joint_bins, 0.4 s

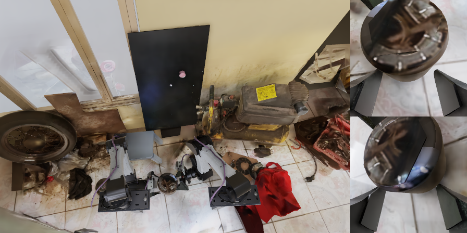R joints 26 206 81 67 -61 -29, 140 -2 62, -17 90 -41, 91 -2 -41, 86. L joints 12 208 80 14 67 119, 126 110 60, 4 -93 -36, -100 -2 -6, 87. Camera -112 34 1413, 46 -3 -89, -4 -100 1

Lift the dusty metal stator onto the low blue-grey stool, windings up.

128 127 129 127 128 128 255 128 128 128 127 127 128 255
